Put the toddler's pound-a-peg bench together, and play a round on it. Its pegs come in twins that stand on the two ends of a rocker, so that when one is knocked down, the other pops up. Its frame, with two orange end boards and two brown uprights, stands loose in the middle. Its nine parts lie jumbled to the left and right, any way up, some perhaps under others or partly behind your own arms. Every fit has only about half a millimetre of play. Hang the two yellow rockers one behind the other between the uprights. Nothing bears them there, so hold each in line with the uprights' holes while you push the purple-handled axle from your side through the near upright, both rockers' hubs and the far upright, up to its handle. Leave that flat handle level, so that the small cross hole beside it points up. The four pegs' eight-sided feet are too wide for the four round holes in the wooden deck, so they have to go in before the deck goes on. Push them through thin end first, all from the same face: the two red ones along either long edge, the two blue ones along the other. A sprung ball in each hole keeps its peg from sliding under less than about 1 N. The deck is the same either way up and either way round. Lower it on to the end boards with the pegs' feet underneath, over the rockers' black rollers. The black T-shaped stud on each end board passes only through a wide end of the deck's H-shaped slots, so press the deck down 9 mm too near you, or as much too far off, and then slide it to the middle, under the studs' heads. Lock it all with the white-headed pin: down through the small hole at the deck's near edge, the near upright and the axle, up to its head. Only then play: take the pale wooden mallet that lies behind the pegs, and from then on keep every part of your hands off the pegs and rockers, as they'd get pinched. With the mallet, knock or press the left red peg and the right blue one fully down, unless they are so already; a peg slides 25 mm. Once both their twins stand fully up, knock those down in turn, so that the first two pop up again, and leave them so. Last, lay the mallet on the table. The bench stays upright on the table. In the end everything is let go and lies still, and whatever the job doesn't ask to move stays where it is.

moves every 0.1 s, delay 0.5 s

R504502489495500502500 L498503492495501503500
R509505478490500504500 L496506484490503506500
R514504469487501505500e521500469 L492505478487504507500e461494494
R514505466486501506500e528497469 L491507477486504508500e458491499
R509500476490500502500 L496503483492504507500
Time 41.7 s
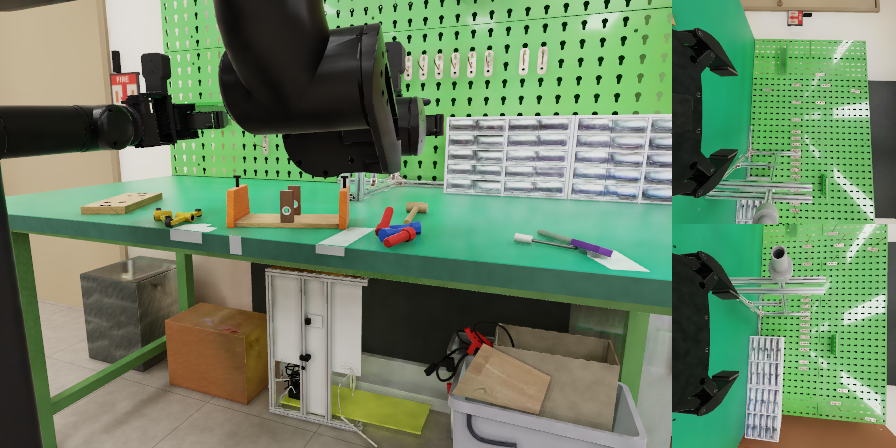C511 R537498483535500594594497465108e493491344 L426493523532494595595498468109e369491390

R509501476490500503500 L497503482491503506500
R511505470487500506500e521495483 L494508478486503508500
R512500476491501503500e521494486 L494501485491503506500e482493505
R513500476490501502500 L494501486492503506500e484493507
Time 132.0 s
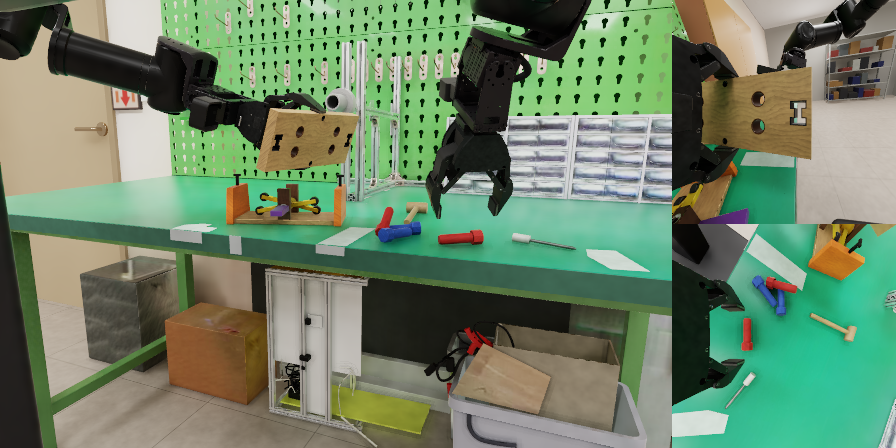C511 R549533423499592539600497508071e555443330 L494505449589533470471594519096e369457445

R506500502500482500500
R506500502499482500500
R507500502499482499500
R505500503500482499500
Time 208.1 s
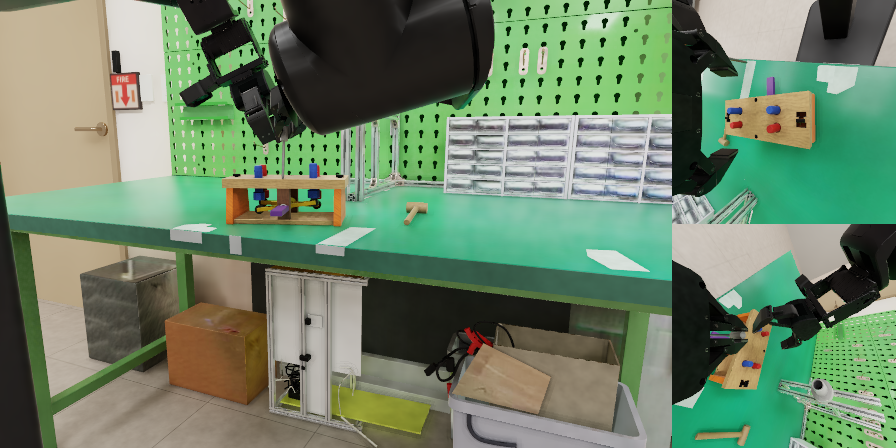C511 R477499454466545582594510533012e504490329 L472506474546589496510500600108e374427455

R497496514506502499490e505499506 L492486497499499491500
R497497511505501500490 L495488496499499492500
R498500507503501500490 L496492497499500495500
R499503504 L497493498500500496500
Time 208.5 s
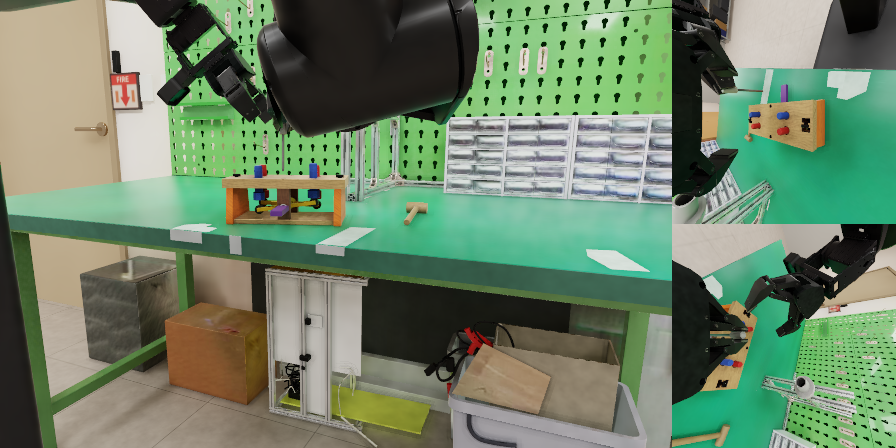C511 R475496462470535589595504531012e503490330 L468496471562578494510500600108e357427452

R499505503 L497493499500500496500
R500507503501501501490 L497493499500499496500
R499506503e508498500 L497493499500499496500
R499509501500501500490e509498500 L498493498499500496500
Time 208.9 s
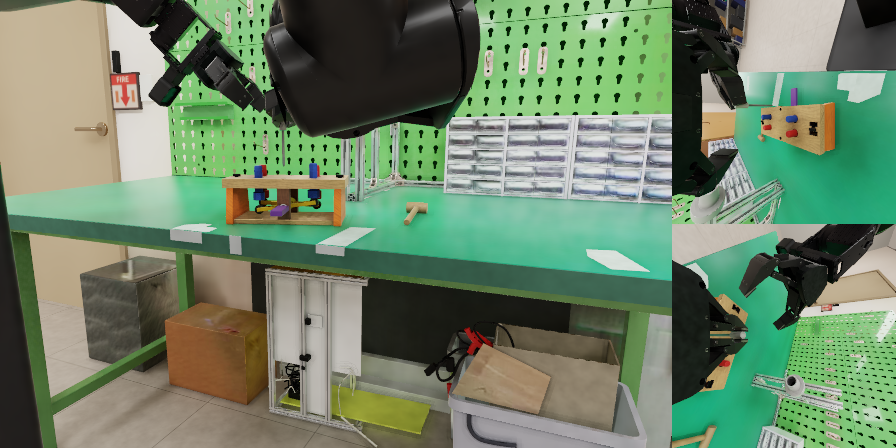C511 R475495467472528592596500529012e503490331 L466492470570571493509500600108e349428450

R500507501 L498495499499500497500
R500504501 L499498500
hold
hold
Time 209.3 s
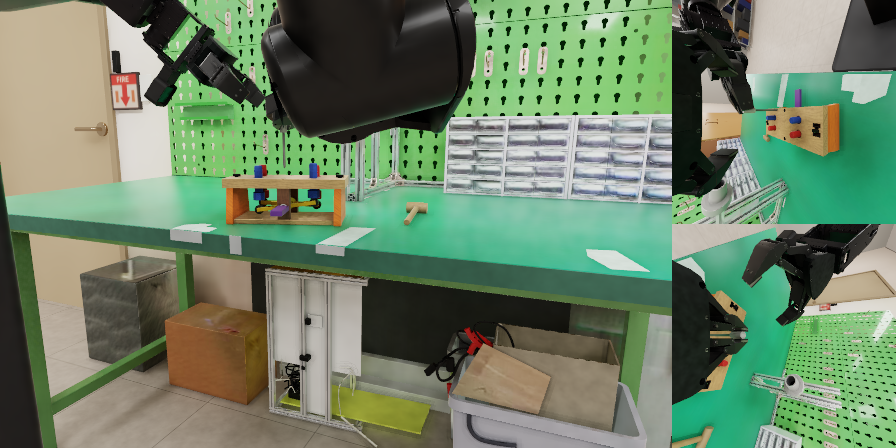C511 R474497468473527592596501528012e503490332 L465489469574567494509500600108e345428448

hold
hold
hold
hold
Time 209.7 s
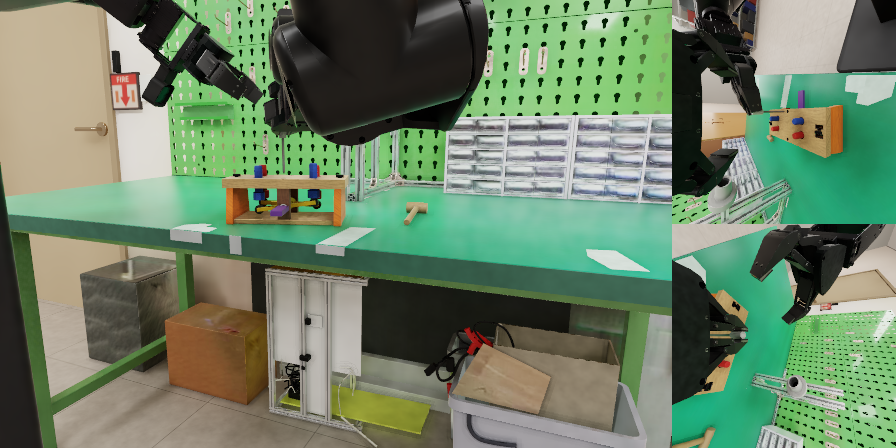C511 R474498468473527592596499528012e505490332 L464488469576565493509500600108e343428447

R499503499
R498506498
R498507498
R500504499
hold
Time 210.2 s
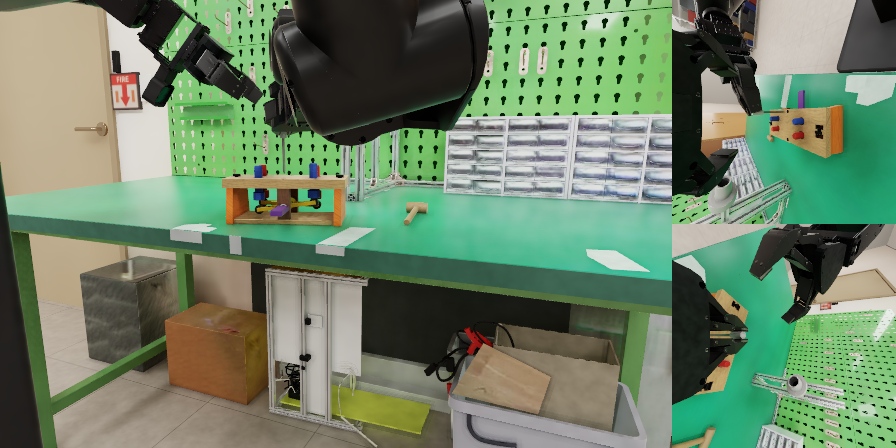C511 R474498469473527592596500528012e505490332 L464488469576565493509500600108e343428447

hold
hold
R501504499
R501506499
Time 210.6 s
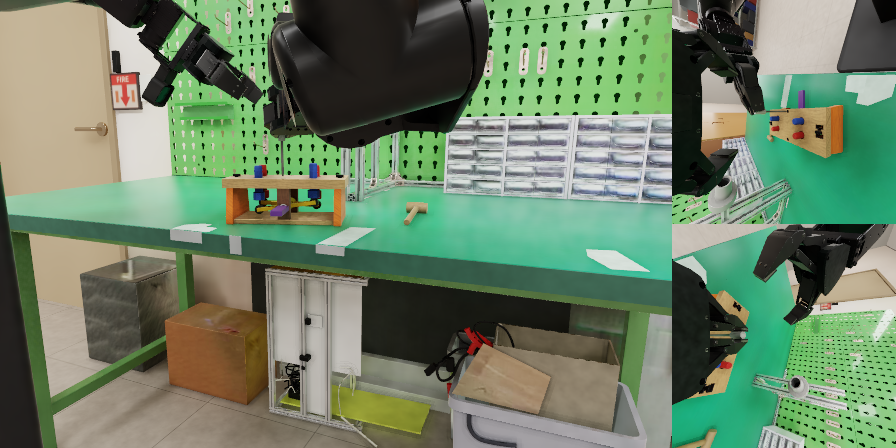C511 R474500468473527592596500528012e505490331 L464488469576565493509500600108e343428447

R500508499
R499508500501500500490
R499506500
R500504499
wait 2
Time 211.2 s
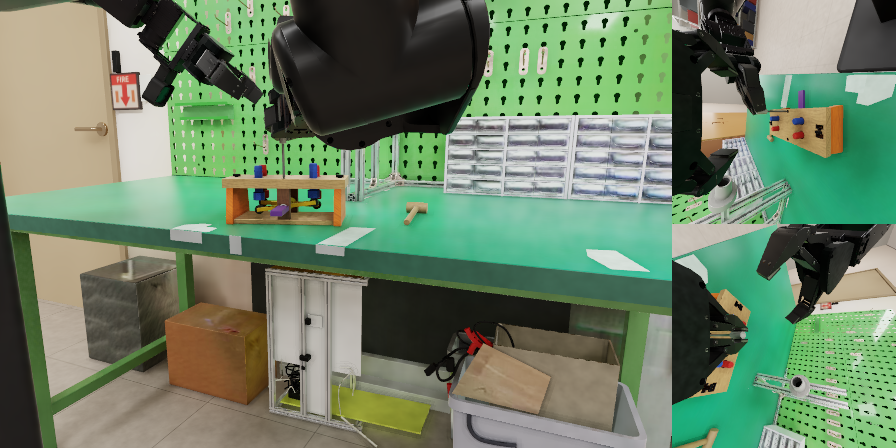C511 R474501468473527593596500528012e505490331 L464488469576565493509500600108e343428447

hold
R500504500
R500507501
R500508501
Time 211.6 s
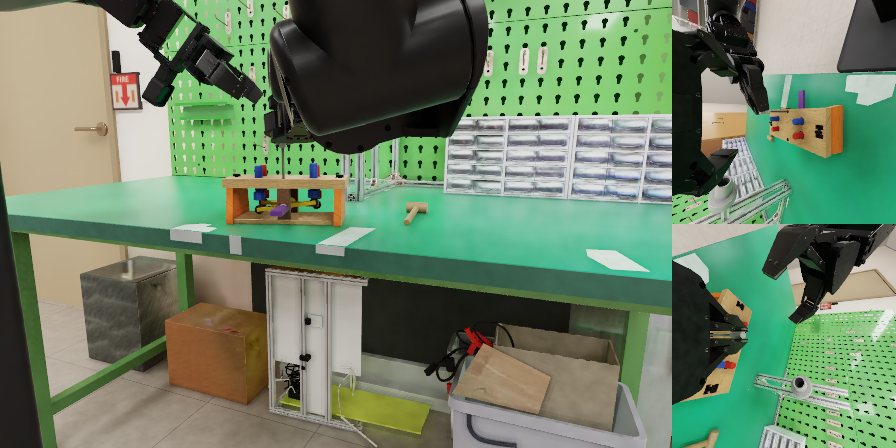C511 R474503468473526593596500528012e504490330 L464488469576565493509500600108e343428447

R500506500
R500506500
R500507500
R500508500e505499501
R500505500e505499502
R500502500
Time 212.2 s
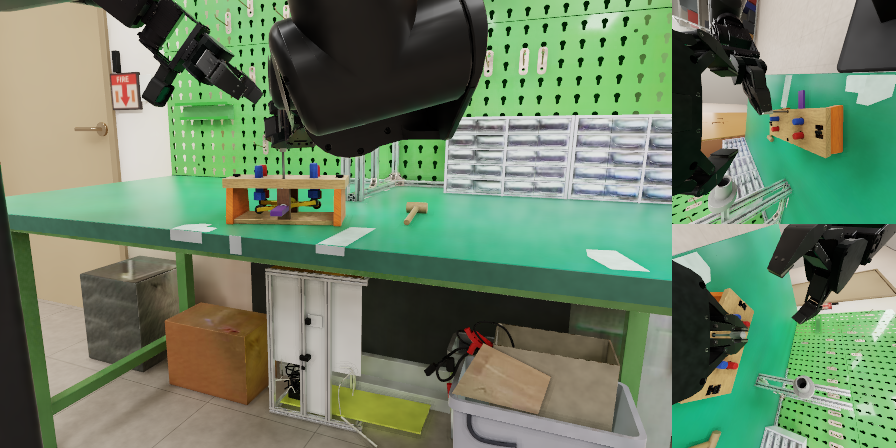C511 R474505468473526593596500528012e504490330 L464488469576565493509500600108e343428447

hold
hold
R501506501
R501511501
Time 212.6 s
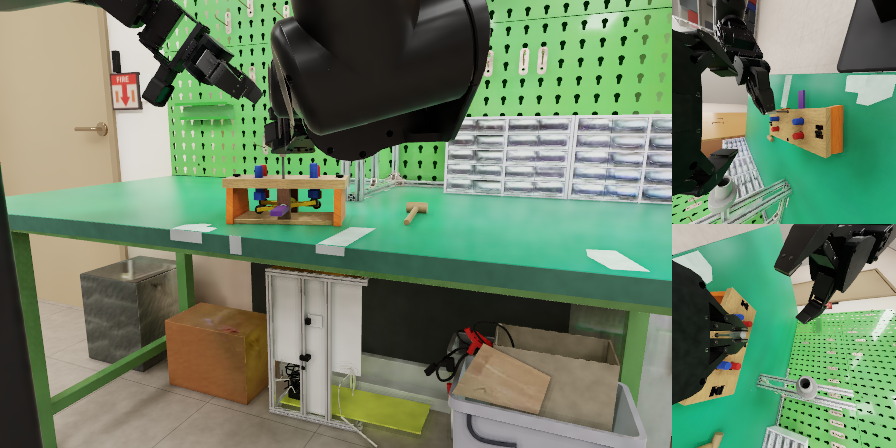C511 R474507468473526593596500528012e505490330 L464488469576565493509500600108e343428447

R500508500
R500507500
R500507501
R500508500
R500507500
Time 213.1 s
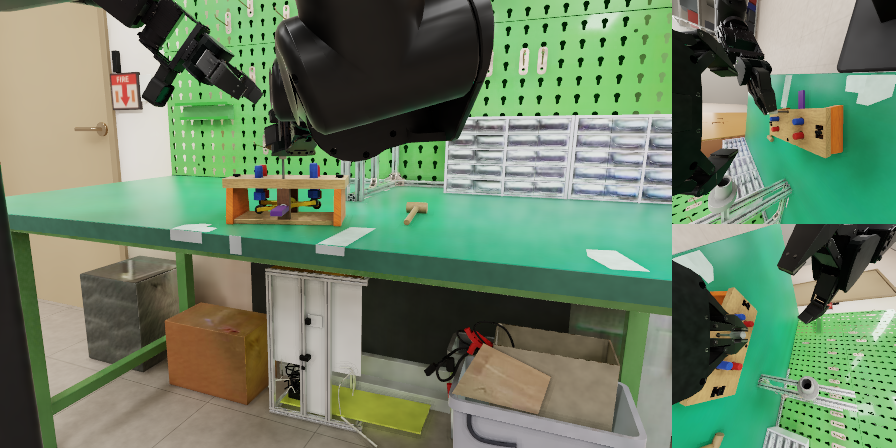C511 R474510468473526593596500528012e505490330 L464488469576565493509500600108e343428447

R501506500
R501506500e504499501
R500506500e504499502
R500504500
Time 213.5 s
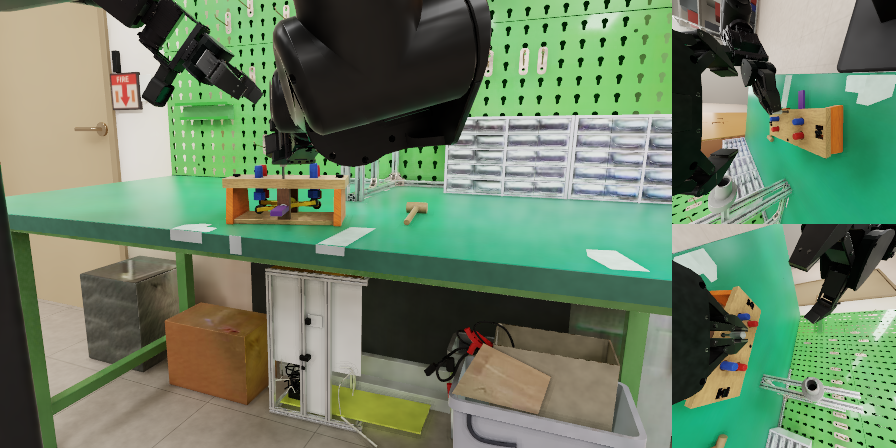C511 R474512468473526593596500528012e505490330 L464488469576565493509500600108e343428447

hold
hold
hold
R501503500
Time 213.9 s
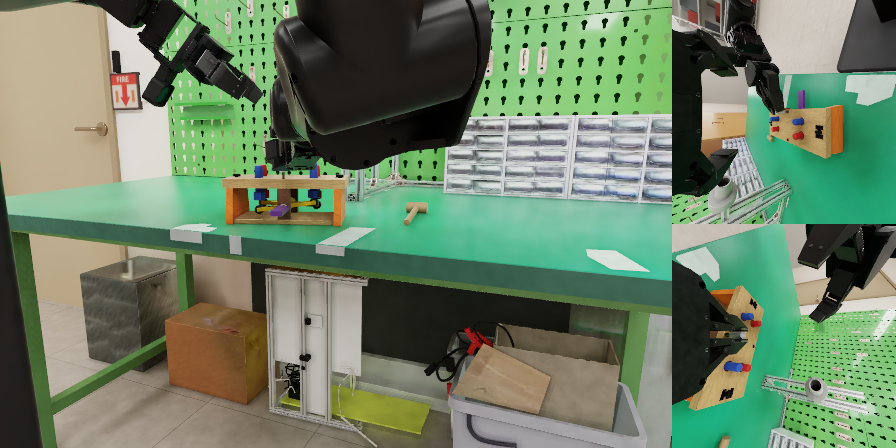C511 R474515468473526593596500528012e505490330 L464488469576565493509500600108e343428447

R501506500
R500505500
R500505500
R500506500
R500505500
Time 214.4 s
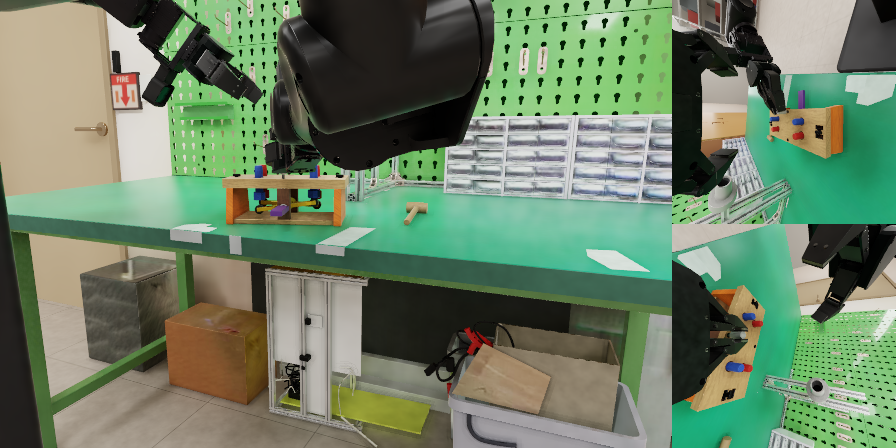C511 R474516468473526593596500528012e506489331 L464488469576565493509500600108e343428447

R500503500
R501503500
R501503500
R500503500
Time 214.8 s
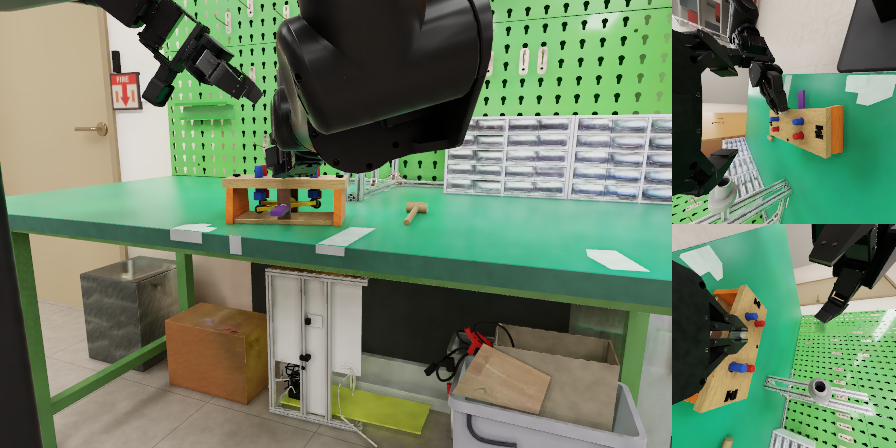C511 R474518468473526593596500528012e505490331 L464488469576565493509500600108e343428447

R500503500
R501503500
R501503500
R500503500
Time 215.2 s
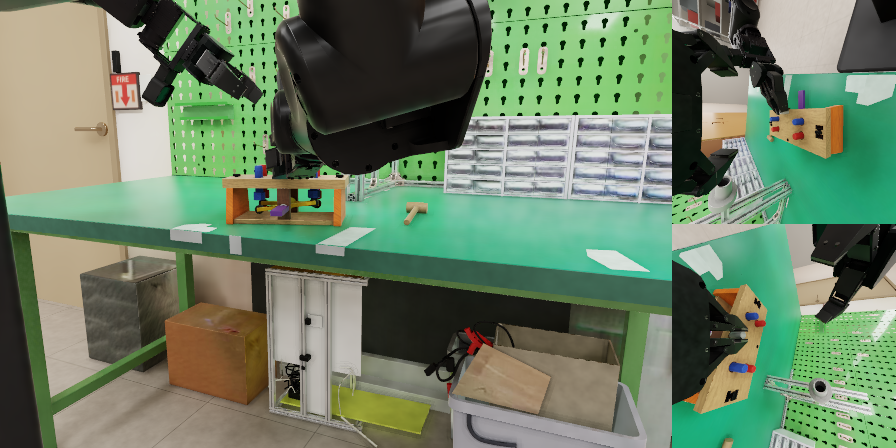C511 R474518468473525593596500528012e505490331 L464488469576565493509500600108e343428447

R500503500
R501503500
R501503500
R501503500
R501503499
R501501499499500500514
R500500500499500500512
R500500500499500500509
R500498500
R505484490
R509471480499501501500
R522481487496505500507
R531498497494508500507
R537505503493509500505
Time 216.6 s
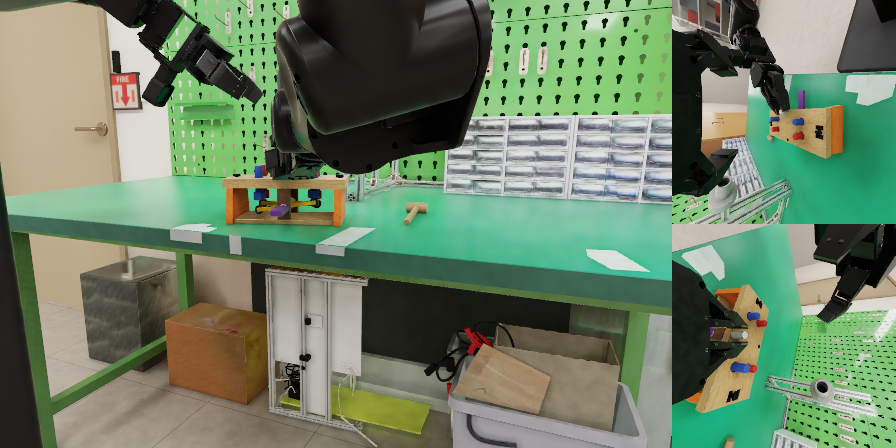C511 R474518468473527593596500528022e506489329 L464488469576565493509500600108e343428447

R523502502496506500500
R522500505496506500500
R528503507493508501500
R536501510493510500500
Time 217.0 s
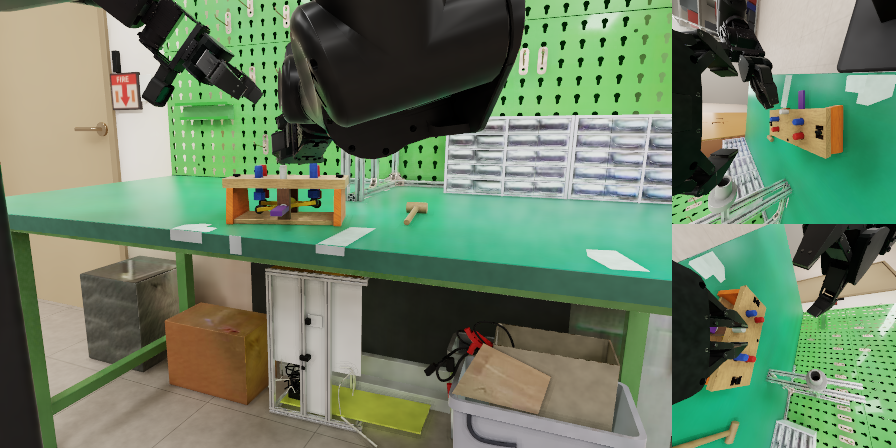C511 R484513464480533592598502520028e509488326 L464488469576565493509500600108e343428447

R524498508496506500500
R523499507496506500500
R531502508493508500500
R537500510492510500500
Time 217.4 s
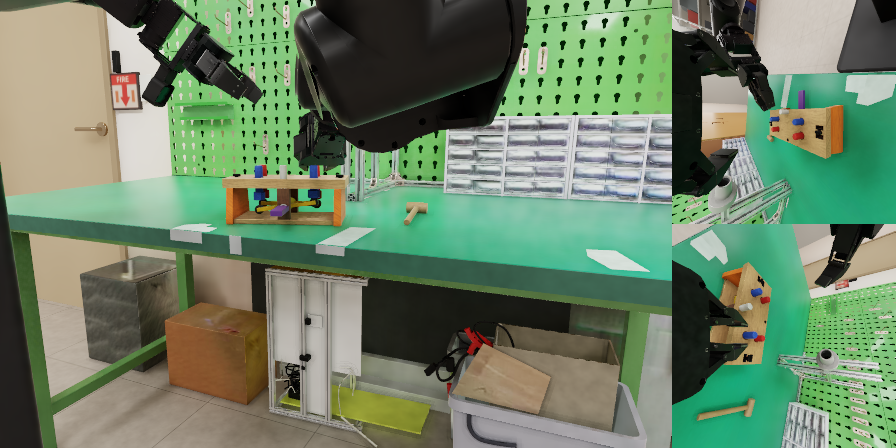C511 R494516465488541590599503511028e509488328 L464488469576565493509500600108e343428447

R524496508496507500500
R522499508496506501500
R528508507493508501500
R536507510493510500500
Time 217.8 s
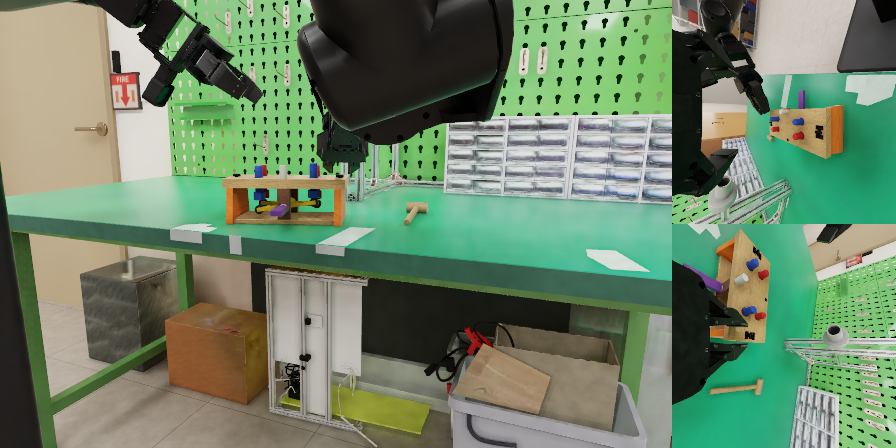C511 R505517467498549587600503500028e509488334 L464488469576565493509500600108e343428447

R522503508496506501500e508495515
R519508507497505501500e509495513
R524516505495506499500
R521517505495506500500
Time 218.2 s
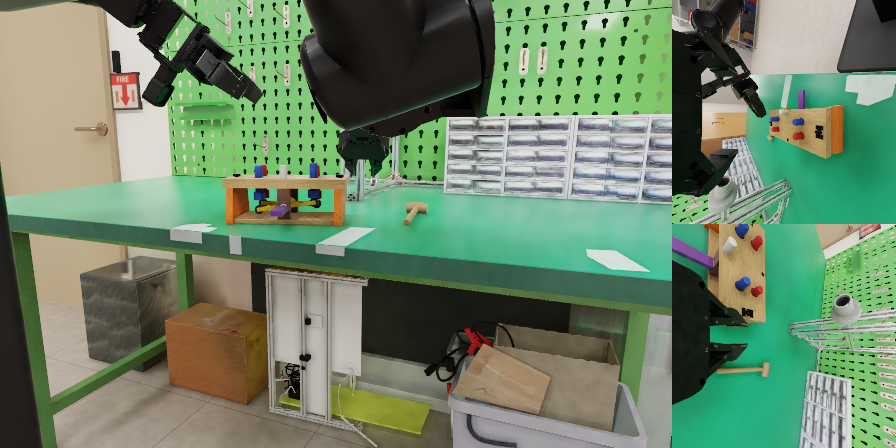C511 R517519470508557582599503489028e510488341 L464488469576565493509500600108e343428447

R516512505496504500500
R511507504498503500500
R509506503498502500500
R508507503498502500500e507496505
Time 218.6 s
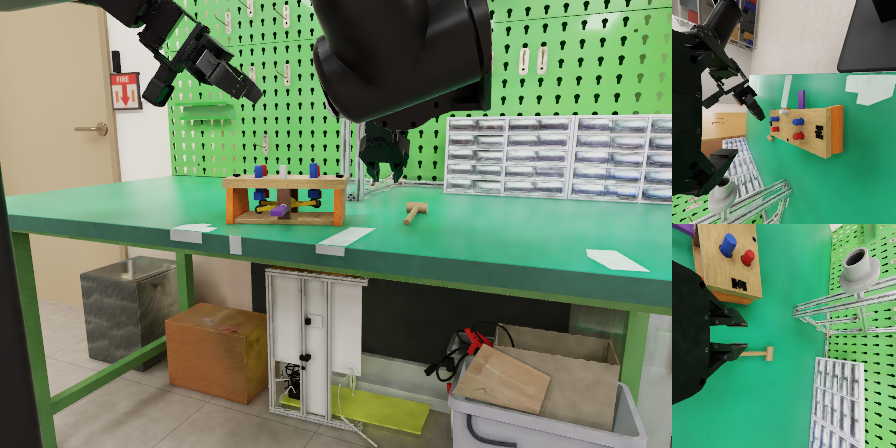C511 R528525472516564576598502478028e511486348 L464488469576565493509500600108e343428447

R508506503e508495504
R507505502499502500500
R505505502
R503504502499501500500
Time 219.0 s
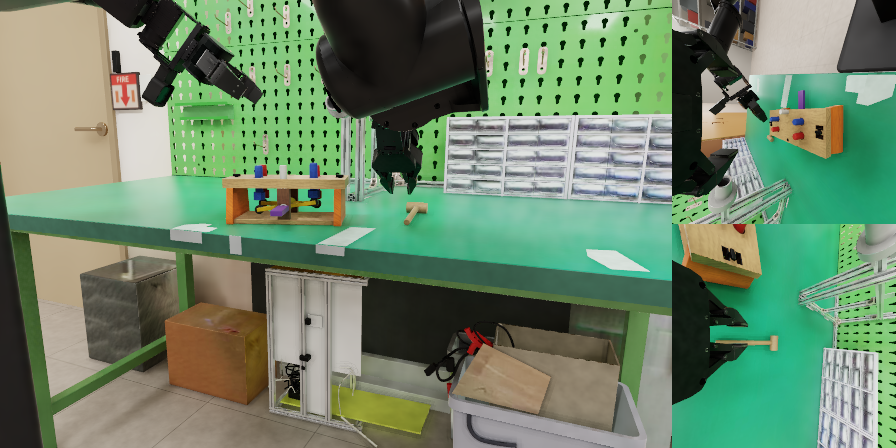C511 R532528473519566572597501475028e512486351 L464488469576565493509500600108e343428447

R504504502499501500500
R503504502
R501502502e506497502
Re506497501
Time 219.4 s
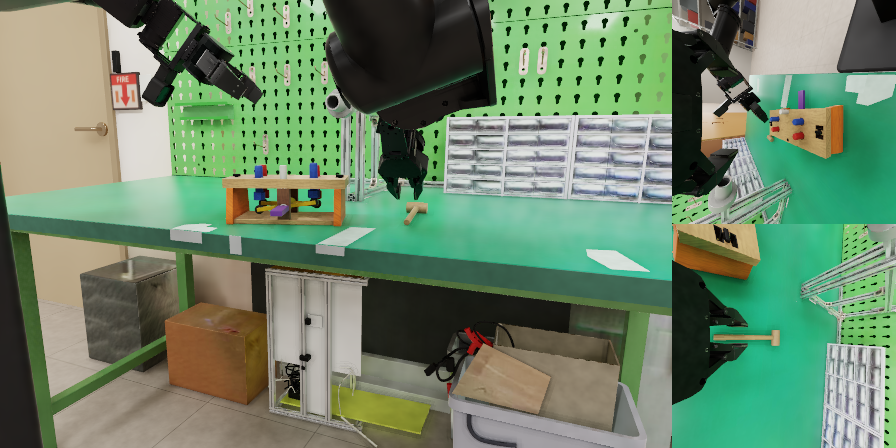C511 R535531474521568571596500472028e513484353 L464488469576565493509500600108e343428447

hold
hold
hold
hold
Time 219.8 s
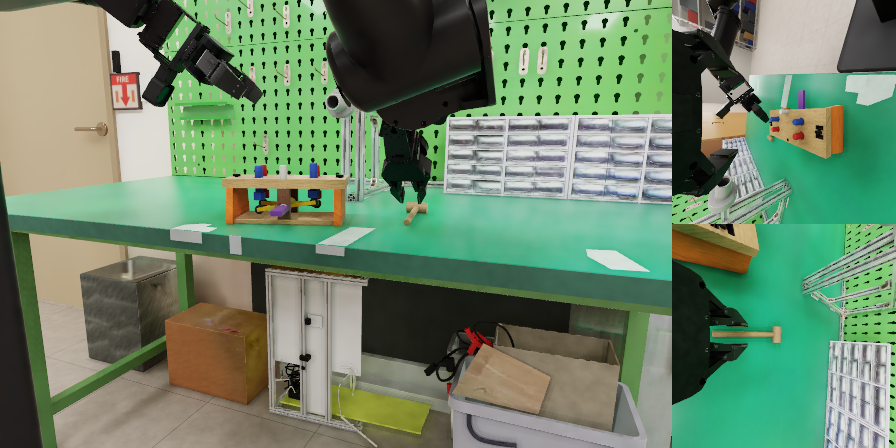C511 R536533474521569570596500471028e514484354 L464488469576565493509500600108e343428447

R500507504500501500500
R501514506
R500515506
R500511504
R500508504
R500508504e505496505
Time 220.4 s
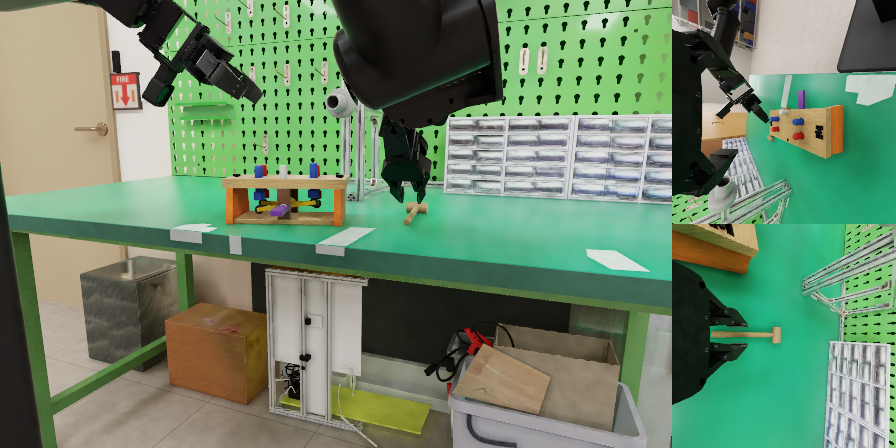C511 R537533475522568570595500470028e515483354 L464488469576565493509500600108e343428447

R500507504e505496505
R502506502
R501506503
R500507503
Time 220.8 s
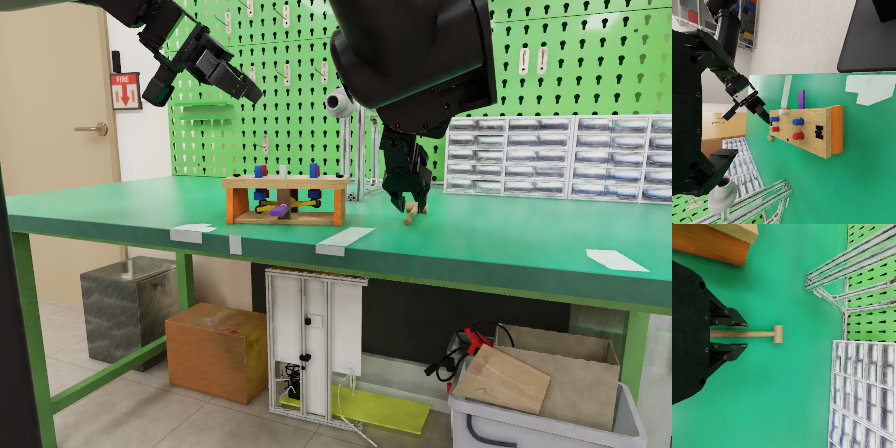C511 R538538476522568569595500470028e514483356 L464488469576565493509500600108e343428447

R499504502
hold
R499500501499500501471
R499500501499500501471
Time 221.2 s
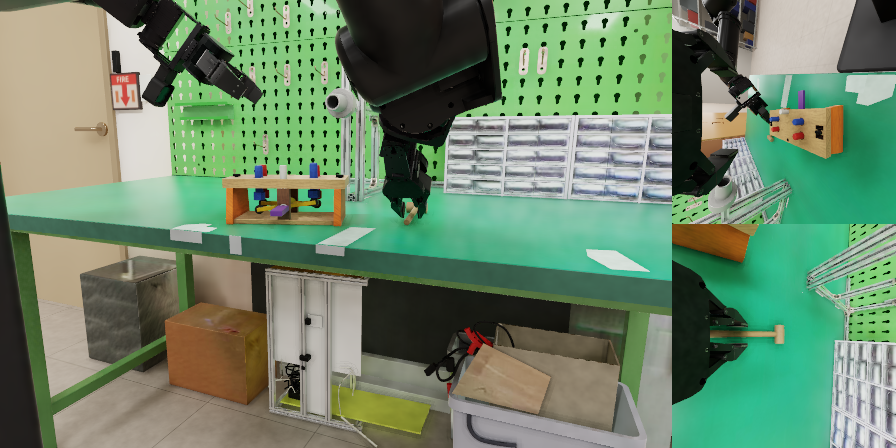C511 R538541478522568569595500470028e515482357 L464488469576565493509500600108e343428447

R500500500500500500481
R500500499500500500489
R499500499500500500489
R500500500500500500489
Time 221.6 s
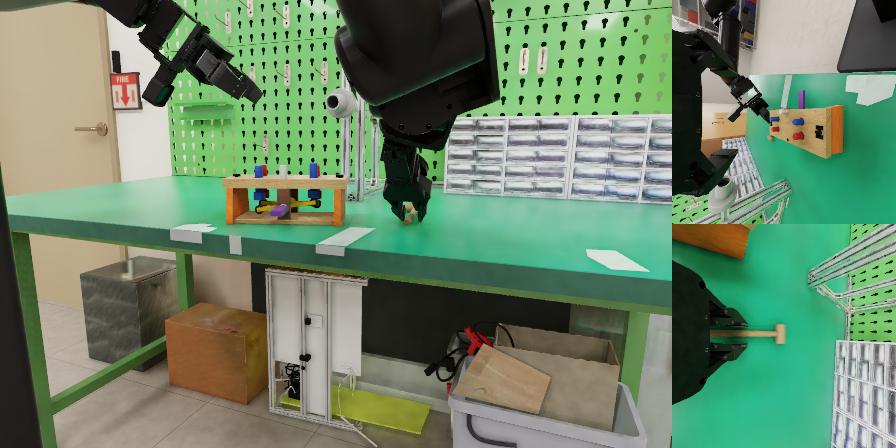C511 R538542478522569569595500470015e515482358 L464488469576565493509500600108e343428447

hold
hold
hold
hold
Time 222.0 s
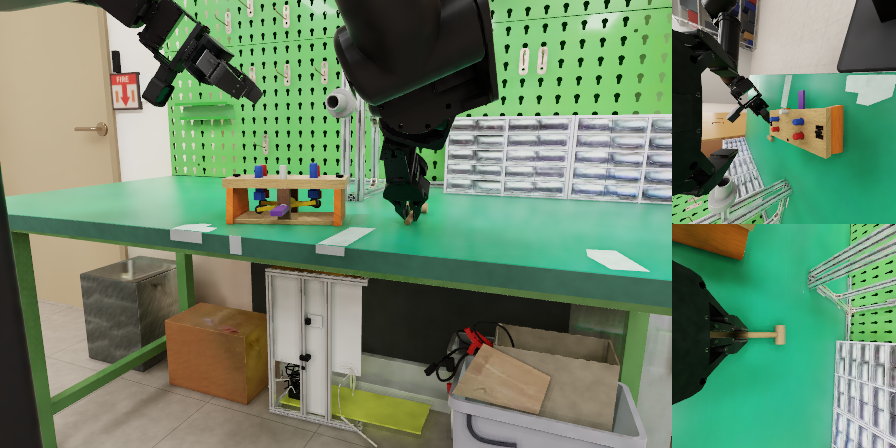C511 R538542478522569569595500470011e515482358 L464488469576565493509500600108e343428447

R500485500
R499469499500499499490
R496467499501495492490
R492476497502491486490
R486485493501489484490
R485487492501489484490
R486487492501489483490
R486487492501489483490
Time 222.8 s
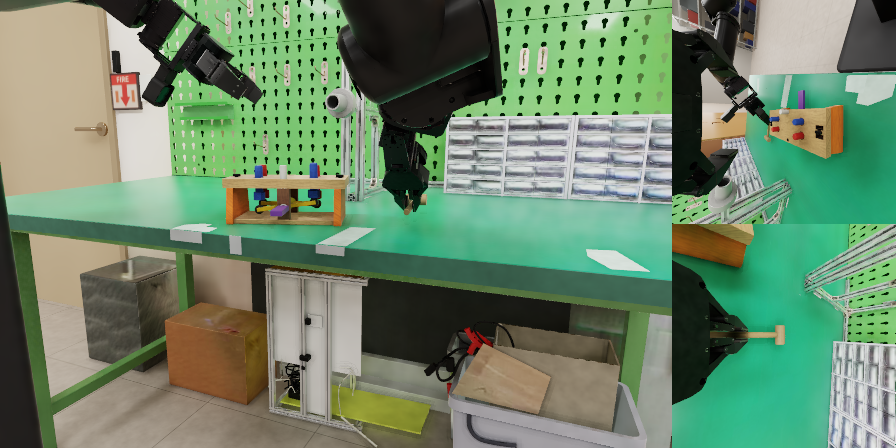C511 R538533478523568570596496472011e517482357 L464488469576565493509500600108e343428447

R485486492501489484490
R485486492501489484490
R486487492501489483490
R486486493501489483490
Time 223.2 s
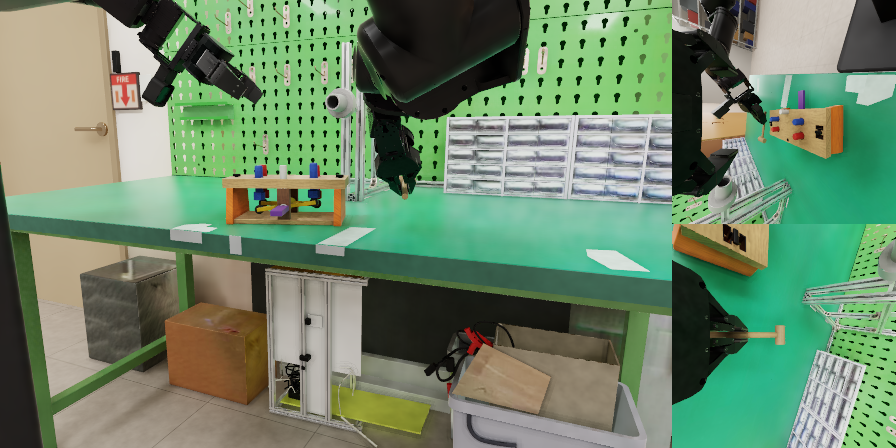C511 R533527475528561575595473486011e521481351 L464488469576565493509500600108e343428447

R486485494501489484490
R486485494501489484490
R486485493501489483490
R486485493501488483490
